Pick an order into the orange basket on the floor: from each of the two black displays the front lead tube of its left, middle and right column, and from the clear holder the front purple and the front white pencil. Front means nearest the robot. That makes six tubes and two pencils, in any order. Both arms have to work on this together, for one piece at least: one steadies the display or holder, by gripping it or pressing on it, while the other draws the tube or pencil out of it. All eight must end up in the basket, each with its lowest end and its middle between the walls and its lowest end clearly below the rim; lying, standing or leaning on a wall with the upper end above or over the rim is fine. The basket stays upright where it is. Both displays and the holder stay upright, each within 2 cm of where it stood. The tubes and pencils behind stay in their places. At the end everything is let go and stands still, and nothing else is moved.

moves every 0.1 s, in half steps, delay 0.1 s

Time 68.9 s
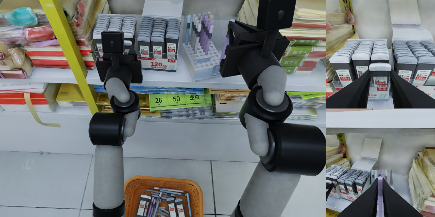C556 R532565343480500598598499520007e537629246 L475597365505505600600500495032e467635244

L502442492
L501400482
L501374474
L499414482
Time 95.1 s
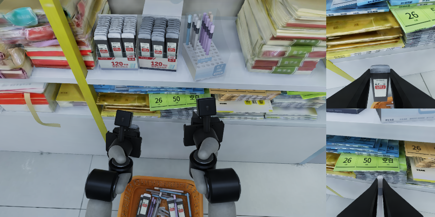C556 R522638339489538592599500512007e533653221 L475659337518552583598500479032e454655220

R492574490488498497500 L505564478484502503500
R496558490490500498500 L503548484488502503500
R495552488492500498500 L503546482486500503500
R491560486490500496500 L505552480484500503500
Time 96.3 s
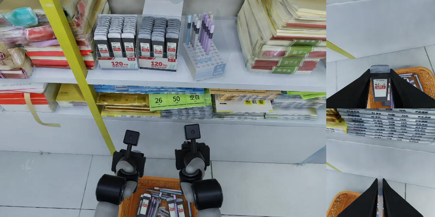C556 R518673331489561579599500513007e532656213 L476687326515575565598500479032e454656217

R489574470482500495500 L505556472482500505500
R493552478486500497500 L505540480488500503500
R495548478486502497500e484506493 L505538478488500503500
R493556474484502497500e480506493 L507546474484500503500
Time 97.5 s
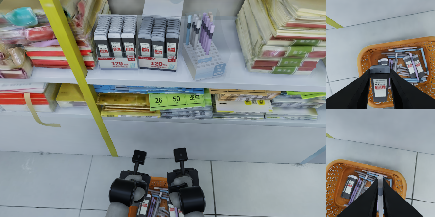C556 R513706315493584554599500513007e527657211 L477712312509592539598499478032e456656217

R490564462482500495500 L502552466480500505500
R495542474488500497500 L501534478488500503500
R495540476488500497500e480500501 L503530480490500502500
R495542476488502497500e478500503 L503530482490500502500
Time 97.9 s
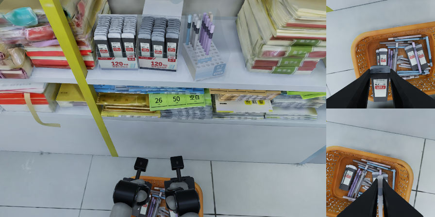C556 R512717309494590544599499514007e526657211 L477720305507596528598499478032e457656218

R487542475486500499500 L503534478488500503500
R497538478488500499500 L501526482490500502500
R503528486492502496500 L502518490492500502500
R502518492496502498500 L502514492
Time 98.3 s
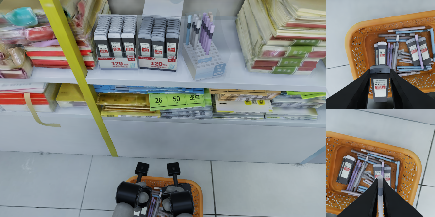C556 R510725304495593535599500514007e523657212 L477726301506598521598499478032e458655219

R500508498 L502508496
R502508498498502498500 L502508496498500502500
R502512496498502496500 L502512494496500502500
R502512496498500496500 L504512494
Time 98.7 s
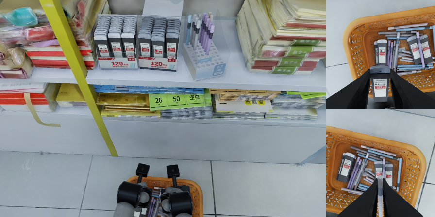C556 R509728302495595532599500514007e522657212 L477728300505598519598499478032e458655219

R502510498498500498500 L502508498496500500500
R504510498498500498500 L502510498
R504508500 L502508498
R502504502e490500502 L504504498
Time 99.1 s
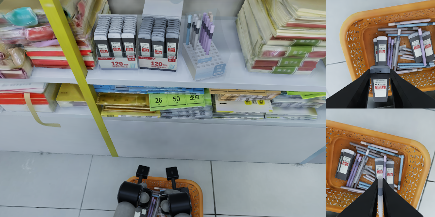C556 R509730300496595529599500514007e522657213 L477730299504599516598499478032e459655220

R502500504e490500500 L504504498
R500498506 L504502500
L504502502
L504502500
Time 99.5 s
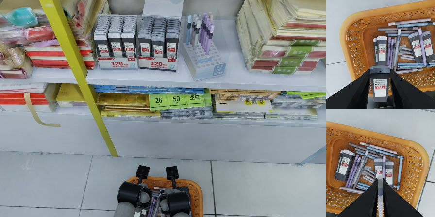C556 R509730301496595530599500514007e521656213 L477730299504599516598499478032e459655220

L504502500
L504502502
L504502502
hold
hold
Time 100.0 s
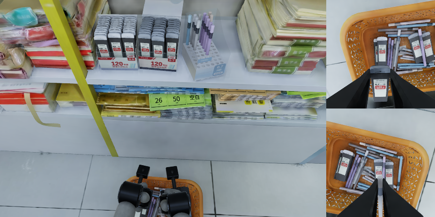C556 R509730301496595530599499514007e521656213 L477730299504599516598499478032e459655220

hold
R504526500 L504532496
R510552496 L508560494
R507550488 L506552490
R502542494 L502542496
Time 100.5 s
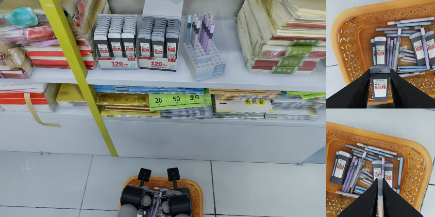C556 R510736301496595531599500513007e521656214 L478738297505599516597499478032e460654221

R498540502 L502538508
R498538500 L500540504
R496528502 L498532502
R497518512504500500500 L499518514506500500500
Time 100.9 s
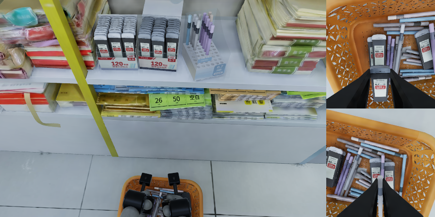C556 R511744300496595530599500513007e521655215 L479746296505599515598499478032e461653224

R499512518508500500500 L501510522510500500500
R499510518510500500500 L501508520510500500500
R499510514508500502500 L499508516508500500500
R500510510508500500500 L497508514508498498500
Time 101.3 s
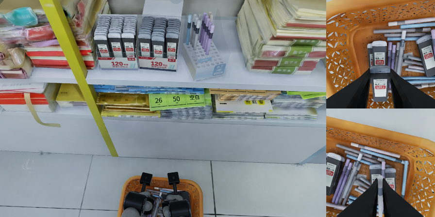C556 R510747303495593536599500513007e521655217 L479749299506598521597499478032e462652226

R501510512508500500500 L497508516510498498500
R501510512508500500500 L499508514510500498500
R502508506 L498508504
R500502502500500500515 L496504502500500502514
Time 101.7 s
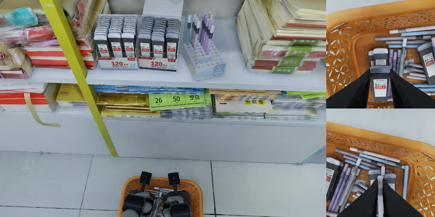C556 R511749305495591541599500513007e521654218 L479750302507596527598499478032e462651226

R500500502500500500515 L496504498498500502514
R500500502500500498510 L498500504500500500510
L500496506
L498498504
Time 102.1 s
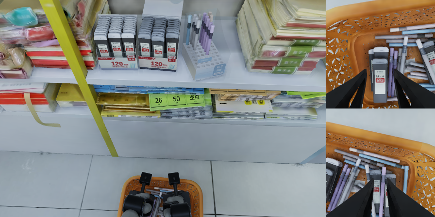C556 R511749305495591541599500513022e521654218 L479751302507596527597499478045e462651226

hold
hold
hold
hold
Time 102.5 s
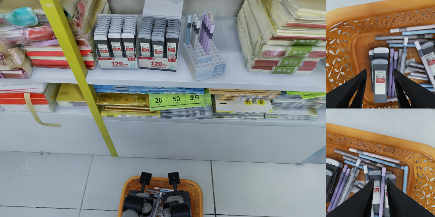C556 R511749305495591541599499513022e521654218 L479751302507596527597499478045e462651226

hold
hold
hold
hold
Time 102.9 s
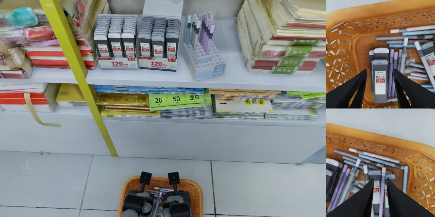C556 R511749305495591541599499513022e521654218 L479751302507596527598499478045e462651226

hold
hold
hold
hold
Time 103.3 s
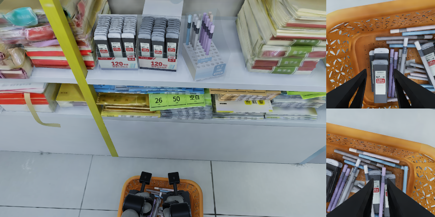C556 R511749305495591541599499513022e521654218 L479750302507596527598499478045e461651226

R501462528504500502500 L501462528504500500500
R503420556508500502500 L505422556508500498500
R500386550510500502500 L504390548508500498500
R493380520504498504500 L503386516
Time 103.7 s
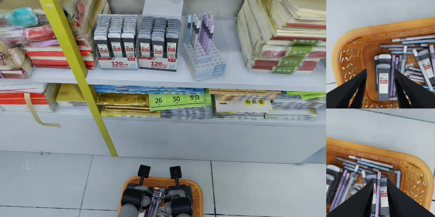C556 R513738311497590543599497512022e521654218 L478739309506595530598501479045e461652225

R496402496 L500404496
R503426482 L495430482
R499462486 L497464486
R494490496 L502490496
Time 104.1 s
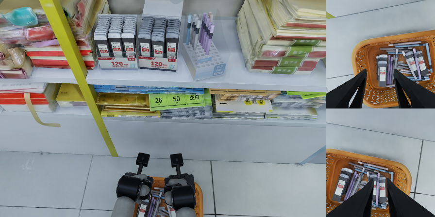C556 R513717313497589545599497512022e522656214 L479719311507595531598500479045e459654222

R494508494 L500508494
R494508494 L500508494
R494506494 L502508494
R494506494 L502508494
R496506496 L502506496
